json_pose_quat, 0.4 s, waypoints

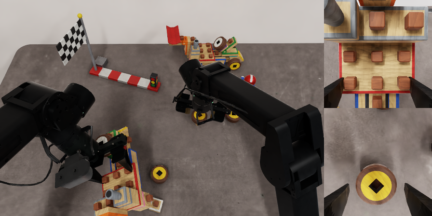R 462 -149 47, 25 -10 -96, -34 -94 1, 67. L 230 94 168, -23 -51 -83, -12 86 -49, 77. Camera 19 -5 714, 58 -3 -81, -4 -100 0
{"right": {"position": [0.462, -0.149, 0.047], "rotation": [0.027, 0.976, -0.170, 0.131], "gripper": 0.067}, "left": {"position": [0.230, 0.094, 0.168], "rotation": [0.128, 0.030, -0.956, 0.263], "gripper": 0.077}}

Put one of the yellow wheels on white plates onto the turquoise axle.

{"right": {"position": [0.465, -0.150, 0.034], "rotation": [0.027, 0.977, -0.166, 0.132], "gripper": 0.068}, "left": {"rotation": [0.129, 0.030, -0.956, 0.263], "gripper": 0.064}}
